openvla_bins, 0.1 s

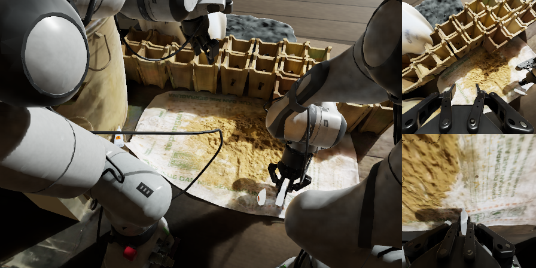R 257 187 883, -17 88 45, 92 31 -26, 17. L 11 -240 859, 20 45 87, 67 58 -46, 55. Camera 845, -2 -62 -79

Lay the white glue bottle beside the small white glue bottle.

128 129 129 128 128 128 0 128 128 128 128 128 128 157
